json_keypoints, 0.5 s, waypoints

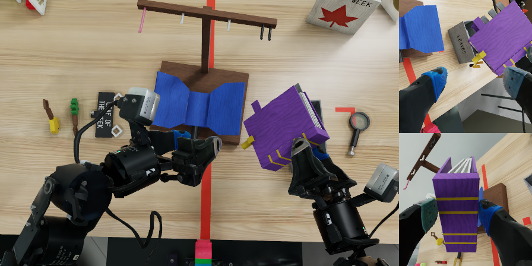R 242 -151 249, 93 27 -24, -1 -64 -77, 40. L 246 7 253, 43 -72 -55, -26 -68 68, 61. Camera 132 7 822, 22 0 -98, 1 -100 0
{"right": {"points": [130.6, -182.8, 277.7, 242.9, -131.3, 271.8, 242.1, -169.9, 225.5]}, "left": {"points": [194.6, 92.4, 319.1, 235.7, -20.9, 280.6, 257.0, 34.1, 225.7]}}

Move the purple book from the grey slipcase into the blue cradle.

{"right": {"points": [71.6, -145.6, 271.3, 188.4, -116.7, 275.5, 188.2, -119.8, 255.8]}, "left": {"points": [164.7, 109.3, 310.8, 200.4, -12.0, 319.5, 206.7, 11.8, 241.5]}}
